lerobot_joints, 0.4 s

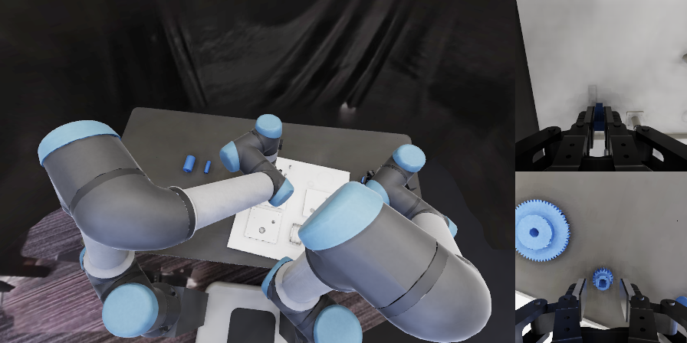R joints -219 -81 128 -137 -90 35, 421 -414 51, 0 0 -100, -96 -29 0, 31. L joints -224 -67 109 -125 -95 -36, 453 -37 35, -15 2 -99, -13 -99 0, 9. Camera 40 -42 951, 44 3 -90, 10 -100 2
{"right_j1.pos": -218.6, "right_j2.pos": -81.4, "right_j3.pos": 128.2, "right_j4.pos": -136.8, "right_j5.pos": -90.1, "right_j6.pos": 34.5, "right_grip.pos": 36, "left_j1.pos": -224.4, "left_j2.pos": -67.2, "left_j3.pos": 109.3, "left_j4.pos": -125.0, "left_j5.pos": -95.2, "left_j6.pos": -36.3, "left_grip.pos": 10}

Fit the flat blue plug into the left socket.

{"right_j1.pos": -218.6, "right_j2.pos": -81.4, "right_j3.pos": 128.2, "right_j4.pos": -136.8, "right_j5.pos": -90.1, "right_j6.pos": 34.5, "right_grip.pos": 36, "left_j1.pos": -224.4, "left_j2.pos": -67.1, "left_j3.pos": 109.3, "left_j4.pos": -125.0, "left_j5.pos": -95.2, "left_j6.pos": -36.3, "left_grip.pos": 27}
